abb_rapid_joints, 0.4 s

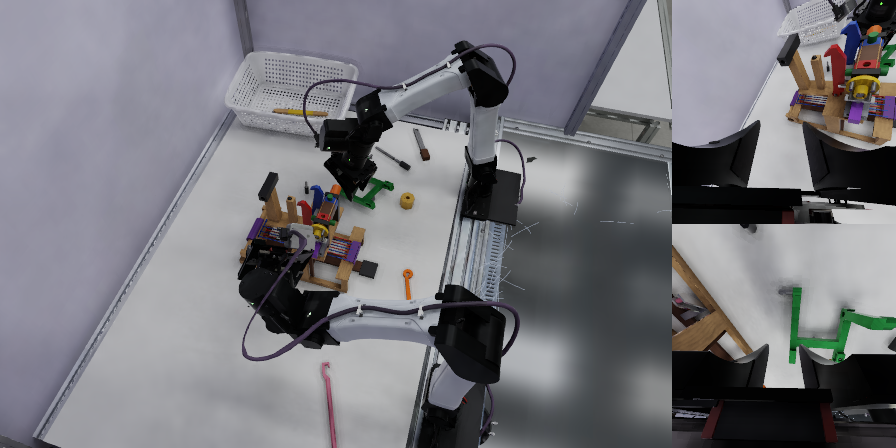R joints 24 100 73 -51 8 47, 311 -162 72, 25 -3 -97, -40 -91 -7, 42. L joints 0 87 60 6 61 44, 407 165 240, 45 -88 -16, -84 -35 -42, 60. Camera 126 621 1074, 16 -55 -82, -96 -28 -1
T_ROB_R: MoveAbsJ [23.9,100.3,72.7,-50.8,7.9,47.1], vmax, fine, tool0;
T_ROB_R: g_MoveTo 42.3;
T_ROB_L: MoveAbsJ [-0.3,87.1,59.7,5.9,61.2,44.2], vmax, fine, tool0;
T_ROB_L: g_MoveTo 59.6;

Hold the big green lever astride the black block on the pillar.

T_ROB_R: MoveAbsJ [23.5,102.6,71.5,-50.6,10.1,47.4], vmax, fine, tool0;
T_ROB_R: g_MoveTo 42.0;
T_ROB_L: MoveAbsJ [-1.0,89.6,60.8,10.5,60.0,39.3], vmax, fine, tool0;
T_ROB_L: g_MoveTo 59.5;
